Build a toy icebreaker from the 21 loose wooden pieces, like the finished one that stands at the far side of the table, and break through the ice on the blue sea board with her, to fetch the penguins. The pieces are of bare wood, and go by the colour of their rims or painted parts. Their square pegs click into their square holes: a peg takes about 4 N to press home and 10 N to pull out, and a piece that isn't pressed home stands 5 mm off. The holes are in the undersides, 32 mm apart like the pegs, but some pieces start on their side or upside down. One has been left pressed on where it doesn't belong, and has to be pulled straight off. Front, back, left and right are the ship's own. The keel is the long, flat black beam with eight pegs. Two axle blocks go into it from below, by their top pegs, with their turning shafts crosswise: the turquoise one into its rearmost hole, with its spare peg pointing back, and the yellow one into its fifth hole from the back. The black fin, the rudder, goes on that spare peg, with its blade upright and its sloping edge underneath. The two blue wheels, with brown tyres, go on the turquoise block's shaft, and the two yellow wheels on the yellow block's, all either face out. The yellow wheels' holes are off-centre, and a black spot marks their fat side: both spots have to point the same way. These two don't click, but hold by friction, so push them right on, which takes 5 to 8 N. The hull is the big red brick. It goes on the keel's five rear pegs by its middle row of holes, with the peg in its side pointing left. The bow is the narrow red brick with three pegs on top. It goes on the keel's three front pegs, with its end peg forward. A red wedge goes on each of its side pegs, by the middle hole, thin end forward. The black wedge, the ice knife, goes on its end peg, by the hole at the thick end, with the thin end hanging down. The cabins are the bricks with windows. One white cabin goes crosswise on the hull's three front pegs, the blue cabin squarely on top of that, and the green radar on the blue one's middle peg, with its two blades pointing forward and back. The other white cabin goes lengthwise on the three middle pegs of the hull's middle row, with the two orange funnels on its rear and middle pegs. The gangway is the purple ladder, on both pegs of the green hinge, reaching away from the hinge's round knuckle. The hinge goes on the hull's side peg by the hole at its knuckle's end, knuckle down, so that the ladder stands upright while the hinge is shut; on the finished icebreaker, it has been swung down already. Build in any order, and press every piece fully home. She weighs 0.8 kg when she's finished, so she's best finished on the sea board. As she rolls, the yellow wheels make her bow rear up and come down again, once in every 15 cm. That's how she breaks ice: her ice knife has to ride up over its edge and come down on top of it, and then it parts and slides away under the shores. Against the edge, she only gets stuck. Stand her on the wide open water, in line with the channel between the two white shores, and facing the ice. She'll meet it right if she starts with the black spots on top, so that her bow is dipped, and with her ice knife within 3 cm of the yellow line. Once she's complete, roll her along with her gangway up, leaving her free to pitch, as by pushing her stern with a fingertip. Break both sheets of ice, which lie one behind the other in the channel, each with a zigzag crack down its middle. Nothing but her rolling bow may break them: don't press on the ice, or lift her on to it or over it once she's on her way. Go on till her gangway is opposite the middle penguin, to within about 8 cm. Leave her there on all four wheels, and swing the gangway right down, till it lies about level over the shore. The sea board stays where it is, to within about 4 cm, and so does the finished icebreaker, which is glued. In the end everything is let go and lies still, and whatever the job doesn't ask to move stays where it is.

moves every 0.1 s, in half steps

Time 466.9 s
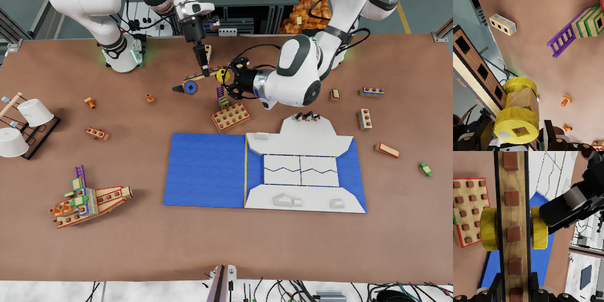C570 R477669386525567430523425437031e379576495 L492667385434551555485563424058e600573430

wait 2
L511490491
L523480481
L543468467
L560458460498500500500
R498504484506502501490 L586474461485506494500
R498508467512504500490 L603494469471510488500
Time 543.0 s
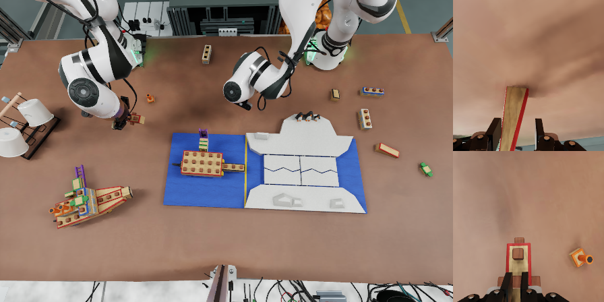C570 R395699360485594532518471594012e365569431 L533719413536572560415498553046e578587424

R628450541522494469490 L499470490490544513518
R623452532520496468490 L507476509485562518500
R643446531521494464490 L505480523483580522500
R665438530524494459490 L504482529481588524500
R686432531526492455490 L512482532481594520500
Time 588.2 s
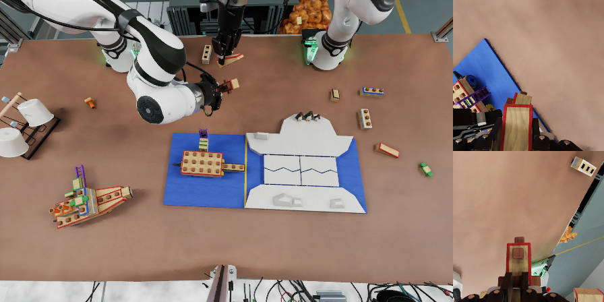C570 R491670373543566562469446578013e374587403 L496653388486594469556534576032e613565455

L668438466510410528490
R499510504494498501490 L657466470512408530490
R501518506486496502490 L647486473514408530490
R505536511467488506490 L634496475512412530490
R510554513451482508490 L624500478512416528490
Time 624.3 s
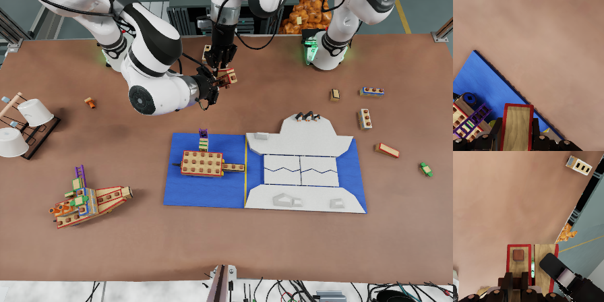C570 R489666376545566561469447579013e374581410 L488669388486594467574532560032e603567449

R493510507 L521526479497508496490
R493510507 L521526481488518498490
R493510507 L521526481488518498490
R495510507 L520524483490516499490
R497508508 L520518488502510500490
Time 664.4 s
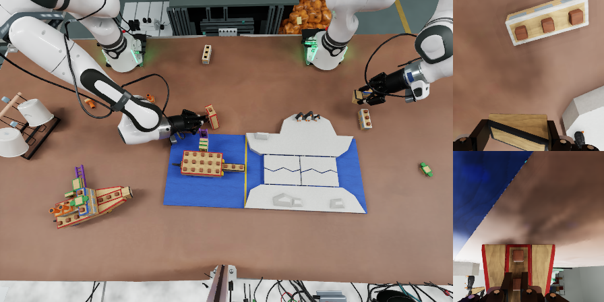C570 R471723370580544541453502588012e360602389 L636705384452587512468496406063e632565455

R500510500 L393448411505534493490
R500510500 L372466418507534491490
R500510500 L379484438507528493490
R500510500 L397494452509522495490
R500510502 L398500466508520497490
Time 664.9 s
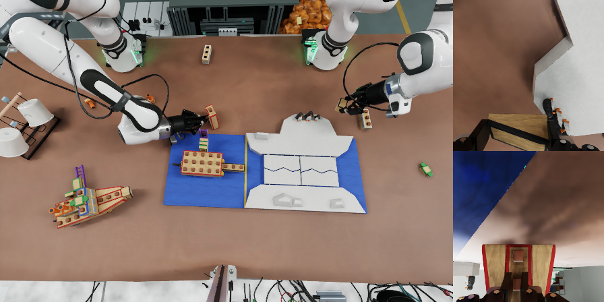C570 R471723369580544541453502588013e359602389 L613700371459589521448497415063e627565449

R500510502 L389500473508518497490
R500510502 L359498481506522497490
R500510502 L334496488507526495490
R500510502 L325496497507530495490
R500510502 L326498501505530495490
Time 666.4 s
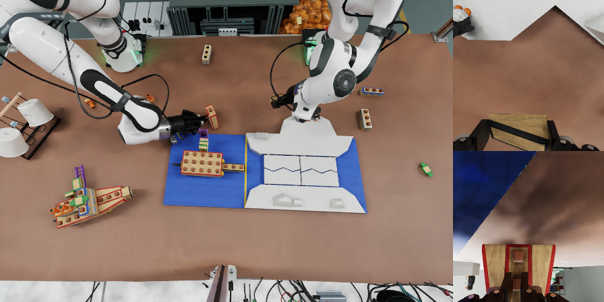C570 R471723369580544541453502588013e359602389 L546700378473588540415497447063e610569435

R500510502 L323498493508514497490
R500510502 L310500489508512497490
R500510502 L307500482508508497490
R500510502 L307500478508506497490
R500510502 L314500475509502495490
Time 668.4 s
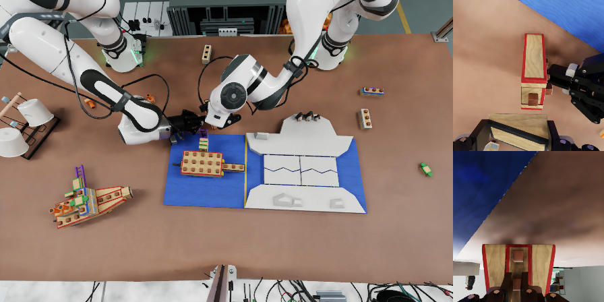C570 R471723369580544541453502588013e359602389 L480699375477586545411501453063e581592413

R500510502
R500510502
R500510502
R500510502
R500510502
R500510502
R500510502 L500506498500504500490
R500510502 L501516496500506498490
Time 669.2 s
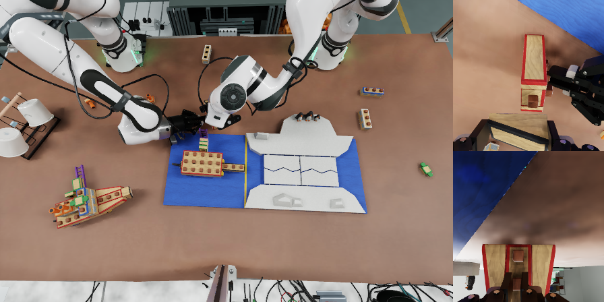C570 R471723369580544541453502588013e359602389 L481700374478586545411501454063e581593412

R500510502 L501526496500506498490
R500510502 L499534496
R500510502 L498528498
R500510502 L496518497
R500510502 L496508497
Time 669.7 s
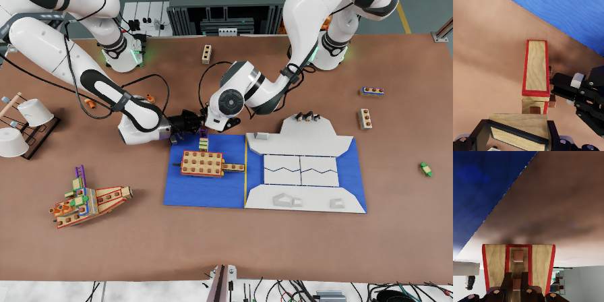C570 R471723369580544541453502588013e359602389 L481704374479586547411503455063e579595411

R500510502 L496502497
R500510502
R500510502
R500510502
R500510502
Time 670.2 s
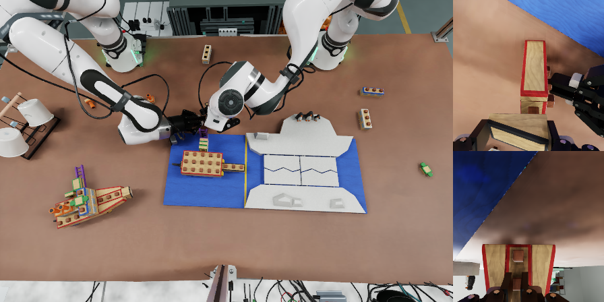C570 R471723369580544541453502588013e359602389 L481704374479586546411503455063e579595411

R500510502
R500510502
R500510502
R500510502
R500510502
R500510502
R500510502 L501504496
R500510502 L500508498
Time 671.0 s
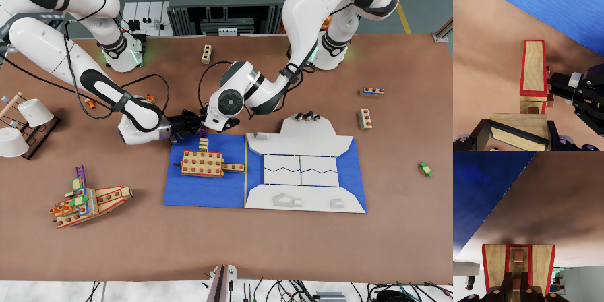C570 R471723369580544541453502588013e359602389 L481704374479586546410502456063e579595411

R500510502 L500510498
R500510502 L500512500
R500510502 L500512500
R500510502 L500514500
R500510502 L500516500
R500510502 L500520500
R500510502 L500520500
R500510502 L500520500
R500510502 L500520500
R500510502 L500520500
R500510502 L500520500
R500510502 L500520500
R500510502 L500520500
R500510502 L500520500
R498510502 L500520500
R500510502 L500520500
R498510502 L500520500
R500510502 L500520500
R498510502 L500520500
R498510502 L500506500
R500510502 L500494500
R498510502 L500482500
R498510502 L500472498
R500510502 L500472498
R498510502 L502474500
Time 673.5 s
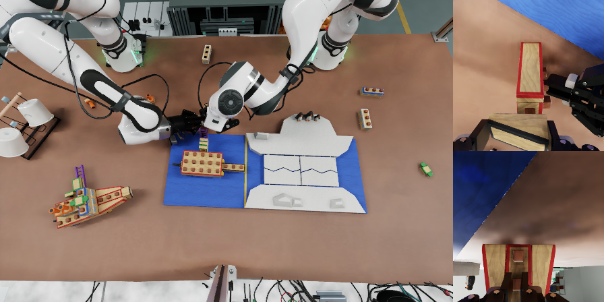C570 R471723369580544541453502588013e359602389 L480704373479587545410501456063e579595411

R498510502 L504476503
R500510502 L505480505
R498510502 L505480505
R498510502 L507480507
R498510502 L507480507
R498510502 L507482507
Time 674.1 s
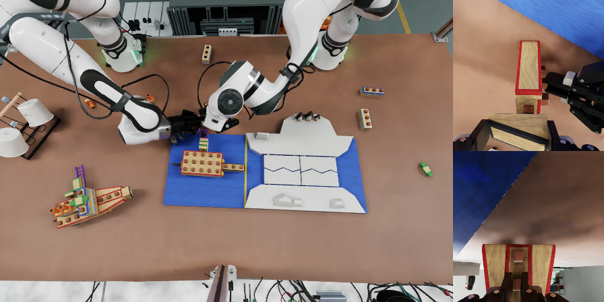C570 R471723369580544541453502588013e359602389 L480703373479586546410501456063e579595411

R498510502 L507486505
R498510502 L506492503
R498510502 L506498503
R498510502 L504502503
R498510502 L504504503
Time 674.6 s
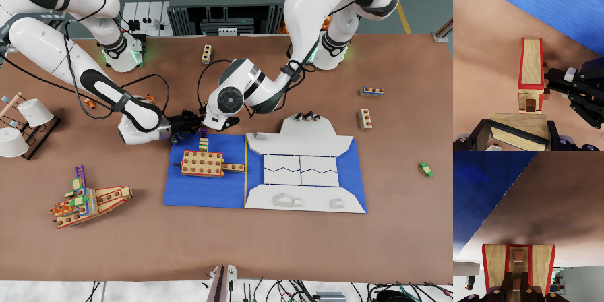C570 R471723369580544541453502588013e359602389 L480701373479586546410502456063e580594411

R498510502 L504504503
R498510502 L504504503
R498510502 L502504500
R498510502
R498510502
R498510502
R498510502
R498510502 L500508498
R498510502 L500514498
R498510502 L500518498
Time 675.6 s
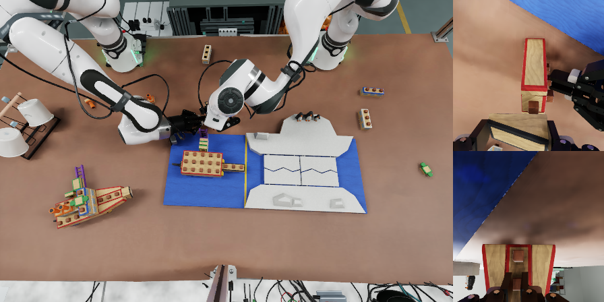C570 R471723369580544541453502588013e359602389 L481702374480586547410503456063e580594411

R498510502 L499522496
R498510502 L497518496
R498510502 L495514493
R498510502 L493512493
R498510502 L491510493
R498510502 L491510493
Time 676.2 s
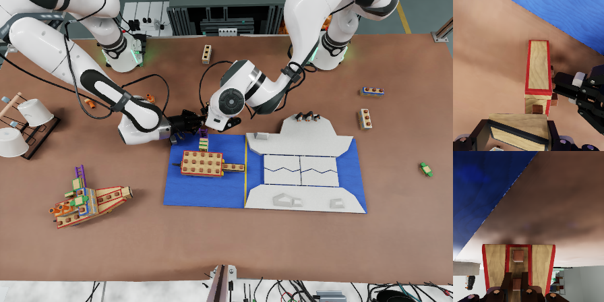C570 R471723369580544541453502588013e359602389 L482703374480586547411504456063e580594411

R498510502 L491510493
R498510502 L493510495
R498510502 L492508497
R498510502 L494508499
R498510502 L494504499
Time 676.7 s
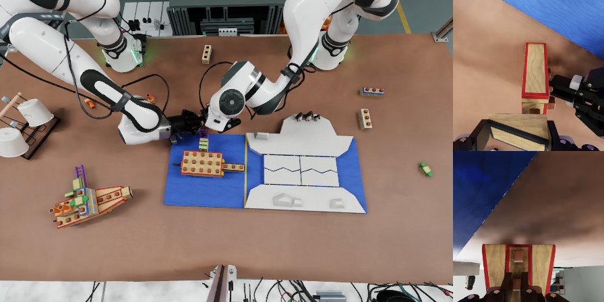C570 R471723369580544541453502588013e359602389 L482704373479587546411502455063e579595411

R498510502 L494502499
R498510502 L494498499
R498510502 L494496499
R498510502 L494496499
R498510502 L494496499
R498510502 L494496499
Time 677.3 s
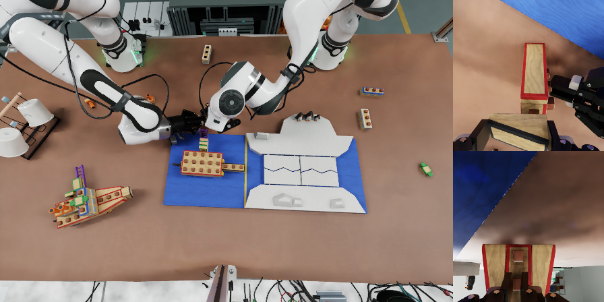C570 R471723369580544541453502588013e359602389 L481705373479586546410502456063e579595411

R498510502
R498510502
R498510502
R498510502
R498510502
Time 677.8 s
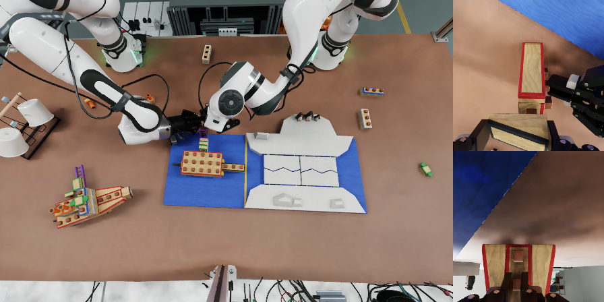C570 R471723369580544541453502588013e359602389 L481704373479586546410501456063e579595411

R498510502
R498510502
R498510502
R498510502 L502502502
R498510502 L502504502
R498510502 L501508504
R498510502 L501510504
R498510502 L502510502
R498510502 L502512502
R498510502 L502516502
R498510502 L502518502
R498510502 L502518502
R498510502 L502518502
R498510502 L502518502
R498510502 L502518502
R498510502 L502518502
R498510502 L502518502
R498510502 L502518502
R498510502 L502518502
R498510502 L502518502
R498510502 L502518502
R498510502 L502518502
R498510502 L502518502
R498510502 L502518502
R498510502 L502506502
R498510502 L500492500
R498510502 L500482500
R498510502 L500470498
R498510502 L500470498
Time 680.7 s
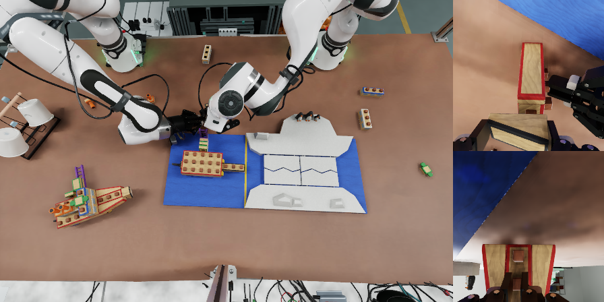C570 R471723369580544541453502588013e359602389 L480705373479586546410502456063e579596411

R498510502 L500472500
R498510502 L504476501
R498510502 L506478503
R498510502 L506480503
R498510502 L506480503
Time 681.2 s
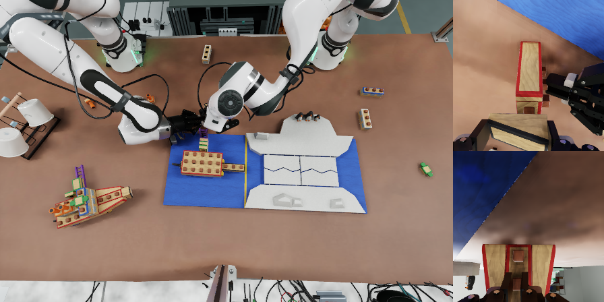C570 R471723369580544541453502588013e359602389 L480704373479586546410501456063e579596411

R498510502 L506480503
R498510502 L506484501
R498510502 L506488501
R498510502 L506492501
R498510502 L506496501
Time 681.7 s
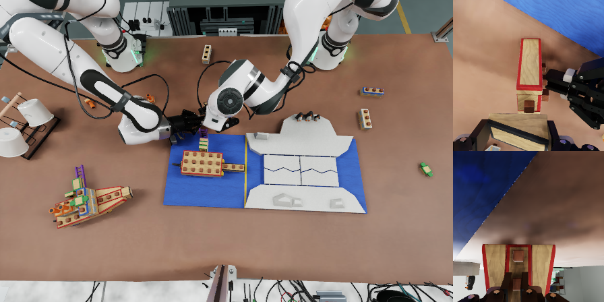C570 R471723369580544541453502588013e359602389 L480701373479586546410502456063e579595411

R498510502 L506500501
R498510502 L506504503
R498510502 L506504503
R498510502 L504504503
R498510502 L504504503
R498510502
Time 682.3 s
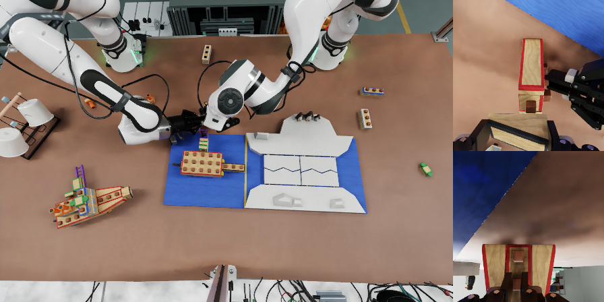C570 R471723369580544541453502588013e359602389 L480701373479586546410502456063e580595411

R498510502
R498510502
R498510502
R498510502
R498510502
R498510502
R498510502
R498510502 L500508500
R498510502 L502512500
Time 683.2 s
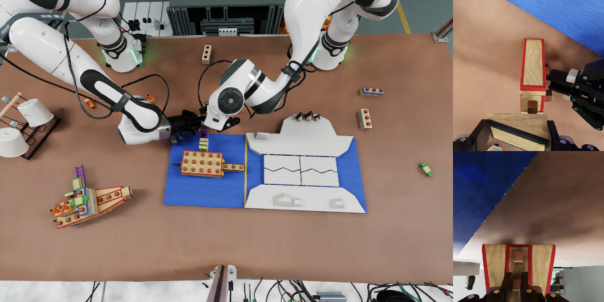C570 R471723369580544541453502588013e359602389 L481702373479586546410502456063e580594411

R498510502 L502518502
R498510502 L500522502
R498510502 L498516500
R498510502 L496512499
R498510502 L494508497
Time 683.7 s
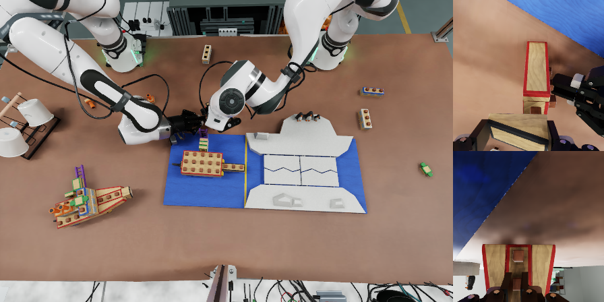C570 R471723369580544541453502588013e359602389 L482704374480587546411503455063e580594411

R498510502 L494506497
R498510502 L494506497
R498510502 L494506497
R498510502 L494506497
R498510502 L494506499
R498510502 L496506499
R498510502 L496506499
R498510502 L496504499
R498510502 L496504499
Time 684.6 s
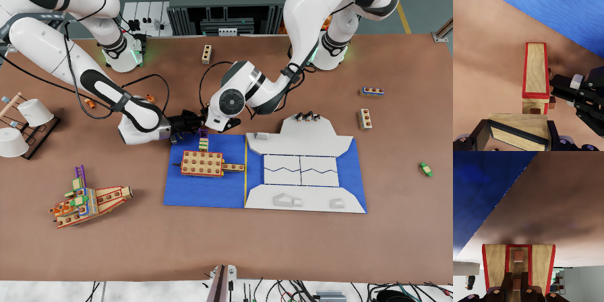C570 R471723369580544541453502588013e359602389 L482705374480587546410502456063e580595411

R498510502 L494500499
R498510502 L494498499
R498510502 L494498499
R498510502 L494496499
R498510502 L496500499
R498510502 L496502501
R498510502 L496506501
R498510502 L496508501
R498510502 L496510501
R498510502 L496512503
R498510502 L496516503
R498510502 L496518503
R498510502 L497518504
R498510502 L497518504
R498510502 L497518504
R498510502 L497518504
R498510502 L497518504
R498510502 L497518504
R498510502 L497518504
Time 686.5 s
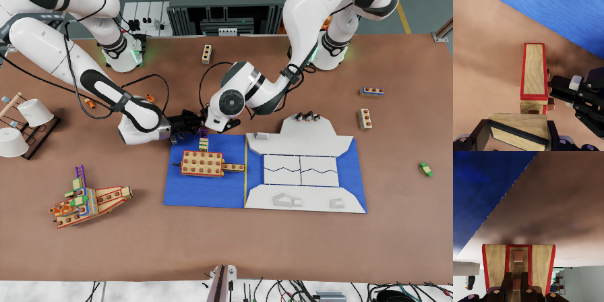C570 R471723369580544541453502588013e359602389 L481705373479587546410502456063e579595411

R498510502 L499518504
R498510502 L501510504
R498510502 L501502504
R498510500 L501500504
R498510502 L501500504
R498510500 L501500504
R498510502 L501500504
R498510500 L501500504
R498510500 L501500504
R498510500 L501500504
R498510500 L501500504
R498510500 L501500504
R498510502 L500510502
R498510500 L500520502500502498490
R498510500 L500530500498502498490
R498510500 L500538498
R498510500 L500538498
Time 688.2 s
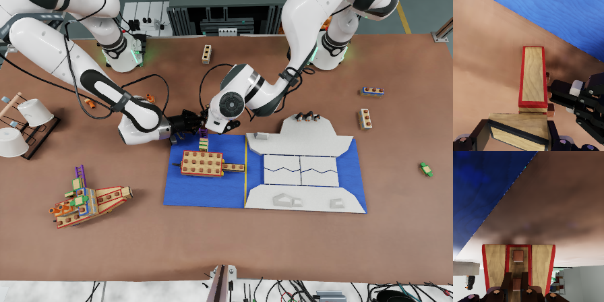C570 R471723369580544541453502588013e359602389 L481708373479586546410502456063e579596410

R498510500 L500536498
R498510500 L498534498
R498510500 L498534498
R498510500 L498518498
R498510500 L498502498500500500490
R498510500 L498500498
R498510500 L498496498
R498510500 L498496498
R498510500 L498496498
R498510500 L498496498
R498510500 L498496498
R498510500 L498496498
R498510500 L498496498
R498510500 L498496498
R498510500 L498496498
R498510500 L498496498
R498510500 L498496498
R498510500 L498496498
R498510500 L498496498
R498510500 L498496498
R498510500 L498496498
R498510500 L498496498
R498510500 L498496498500500500514
R498510500 L498496498500500500510
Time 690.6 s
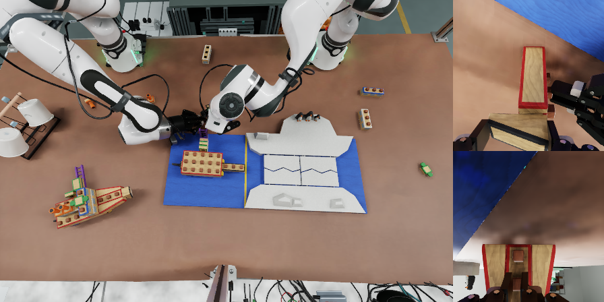C570 R471723370580544541453502588013e359602389 L481708373479586546410502456063e579596410

R498510500 L498496498500500500510
R498510500 L499496496
R498510500 L501494494
R498510500 L505494493
R498510500 L505496493
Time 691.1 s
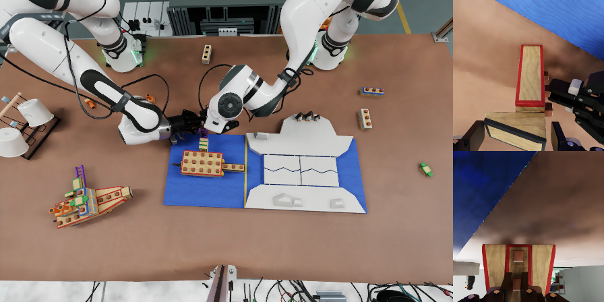C570 R471723370580544541453502588013e359602389 L480708373479586546410502456073e578597410

R498510500 L506496497
R498510500 L504498499
R498510500 L504498501
R498510500 L504498501
R498510500 L504498501
R498510500 L504498501
R498510500 L507484493
R498510500 L510470487
R498494500500500500490 L515448476
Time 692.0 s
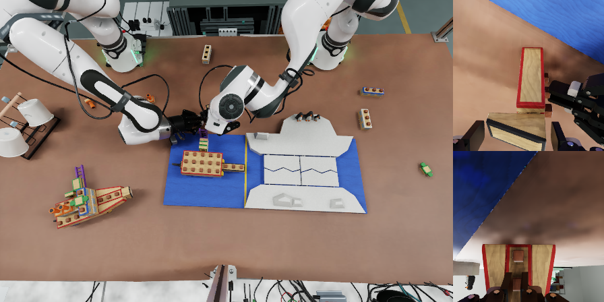C570 R471723370580544541453502588013e359602389 L481706372479586547410502456073e579596410

R498478500 L521430466
R502454500 L549434468496500497500
R504432501497500504490 L574446474494500497500
R520426505489500519490 L617468485489500494500
R531424508481498534490 L656486496485502492500
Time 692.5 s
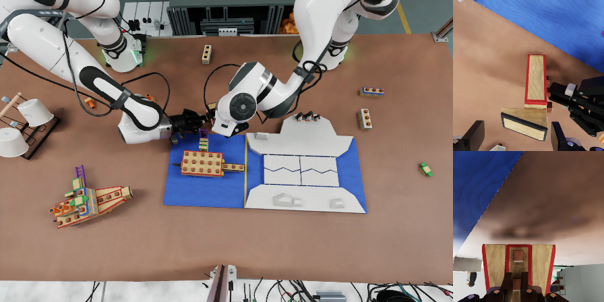C570 R473720369580544541453503588013e359601390 L487697366478586546411502455073e583593410

R548438520470496557490 L689496505483504492500
R560450532462494574490 L707498505479504491500
R572458538455494583490 L713498508477504493500
R576458534452496586490 L713496510475504493500
R572456524453496581490 L710496512475504493500
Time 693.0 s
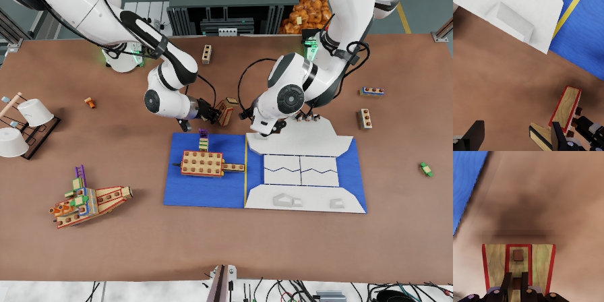C570 R485717373552580532448500585013e380587405 L520696363482590540411503454073e597579420

R550456505464500556490 L653498514479506493500
R549458492464502556490 L649498514481506493500
R544464490466500558490 L656500509479506493500
R548466488465500568490 L677502503477506493500
R559468494470502561490 L685502502477506493500
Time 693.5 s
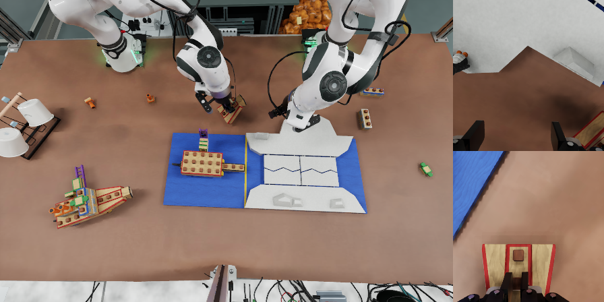C570 R495714377513599510444499583013e399585420 L549695363486593533411503454073e608570431

R565476495473502553490 L681498506479506493500
R548498486481504536490 L650496508480506495500
R531516478487506524490 L622496510480506495500
R512524471492506513490 L603498498482506496500
R500520472495506509490 L594500488482508496500
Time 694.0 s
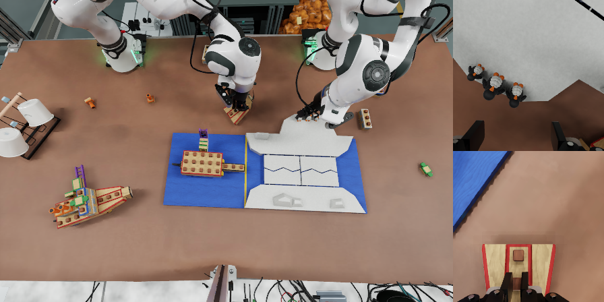C570 R504719379490599498443496582013e413596422 L577695362489596526412502453073e617566441

R497504477495506505490 L617500471483508494500
R495504479496506503490 L640500460481508493500
R492504481496506503490 L667498460479506493500
R494502481496506503490 L682496466479506493500
R494502481496506503490 L688494481479506493500
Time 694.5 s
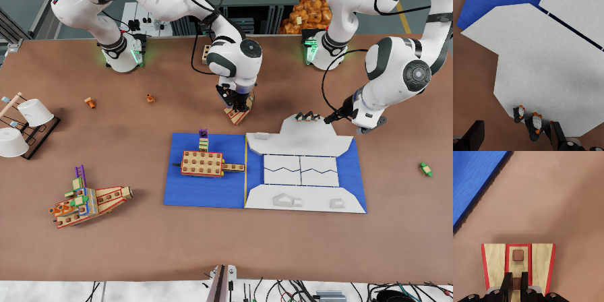C570 R505720379489599498443495582012e414597422 L604695354492598518412502453073e622566443

R494502481496506503490 L687494493479506491500
R494502481496506503490 L683494506479508491500
R494502481496506503490 L679494516479508491500
R494502481496506503490 L672494527479508491500
R494502481496506503490 L665492536479508491500
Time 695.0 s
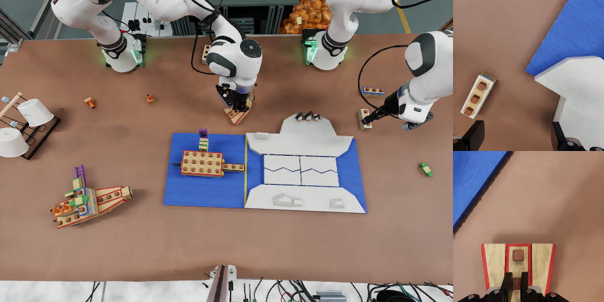C570 R505720379489599498443495582012e414597422 L640694354496599510412501452073e627565448

R492502481496506503490 L638492541481508493500
R494502481496506503490 L614492541481510493500
R494502481496506503490 L576494532485510494500
R494502481496506503490 L549494525487510494500
R494502481496506503490 L522496515489510494500
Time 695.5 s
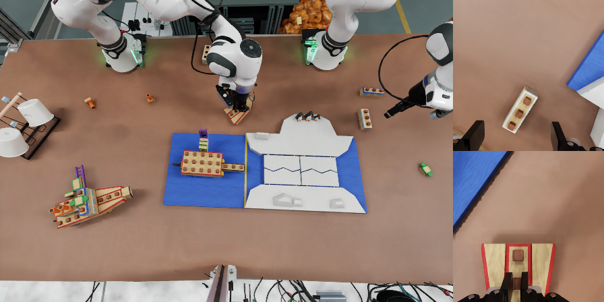C570 R505720379489599498443495582012e414597422 L659693359498600504412500452073e630565454

R494502481496506503490 L507496509491510495500
R494502481496506503490 L501498506492510497500
R494502481496506503490 L499498506492508497500
R494502481496506503490 L499498504492508497500
R494502481496506503490 L499498504492508497500
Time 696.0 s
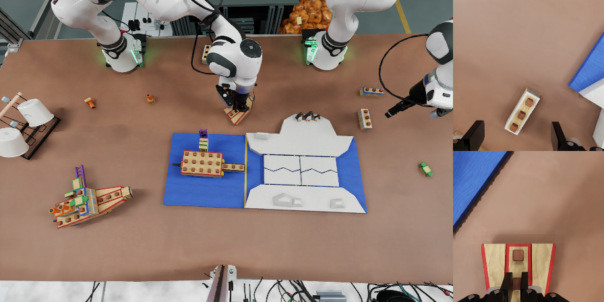C570 R505720379489599498443495582012e414597422 L660694359499600502412500453073e631565455

R494502481496506503490 L499496506494508497500
R494502481496506503490 L499496506496506497500
R494502481496506503490 L499496504
R494502481496506503490
R494502481496506503490
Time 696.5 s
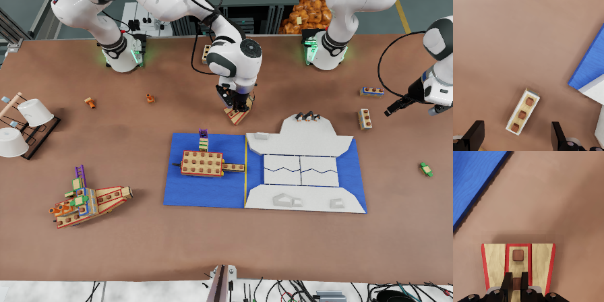C570 R505720379489599498443495582012e414597422 L660693360500600500410500456073e631565458

R494502481496506503490 L504502499
R494502481496506503490 L504502499
R494502481496506503490 L502502498
R494502481496506503490 L503502496
R494502481496506503490 L503502496
R495500489498504502490 L487504492502504500460
R498498498500502500490 L472504486502508500460
R498498498500502500514 L431506475502520498460
